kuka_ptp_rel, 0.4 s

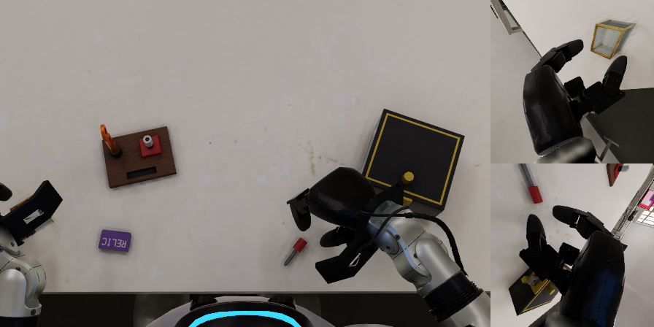R joints 8 -62 18 -30 -22 -7 27, 191 -116 44, -19 17 -97, 62 78 1, 23, tips 5 70 130, 3 102 127, -40 44 61. L joints 20 45 14 -28 42 50 -35, 223 333 58, 15 -20 -97, -82 -57 -1, 57, tips -6 -52 133, -7 -119 135, -41 -42 56. Camera 0 -15 874, 34 0 -94, -2 -100 -1

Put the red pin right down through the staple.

R: PTP_REL {A1 -1.82, A2 2.82, A3 2.58, A4 2.85, A5 1.52, A6 0.55, A7 1.23}
R: GRIP(24.2)
L: GRIP(53.8)
